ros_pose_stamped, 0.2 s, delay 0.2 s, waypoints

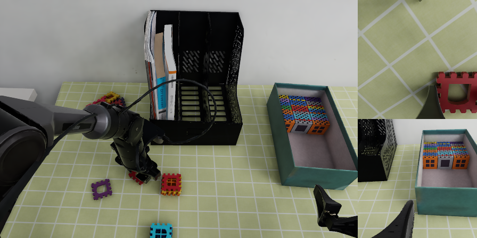R 169 -293 151, 93 3 -36, 1 -100 -5, 100. L 283 129 13, 5 -5 -100, -60 -80 1, 47. Camera -55 34 629, 65 -1 -76, 1 -100 1
right_pose: {position: {x: 0.1692, y: -0.2931, z: 0.1507}, orientation: {x: -0.825, y: 0.010, z: -0.564, w: 0.023}}
right_gripper: {position: 0.0998}
left_pose: {position: {x: 0.2833, y: 0.1295, z: 0.0130}, orientation: {x: 0.948, y: -0.318, z: 0.032, w: 0.015}}
left_gripper: {position: 0.0466}

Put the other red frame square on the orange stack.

right_pose: {position: {x: 0.1693, y: -0.2933, z: 0.1510}, orientation: {x: -0.825, y: 0.010, z: -0.565, w: 0.021}}
left_pose: {position: {x: 0.2777, y: 0.1144, z: 0.0728}, orientation: {x: 0.976, y: -0.215, z: 0.034, w: 0.011}}
left_gripper: {position: 0.0346}
